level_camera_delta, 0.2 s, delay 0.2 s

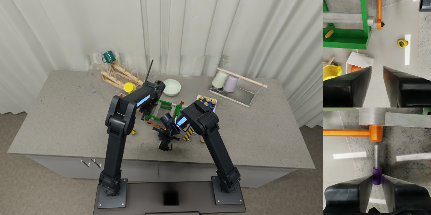R 1 1040 478, -37 92 12, 89 39 -25, 13. L -95 876 569, -30 93 20, -31 10 -95, 17. Camera 1059, 0 83 56, 100 0 0

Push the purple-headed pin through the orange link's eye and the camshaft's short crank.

R504501509500500499487 L500500500500500500499
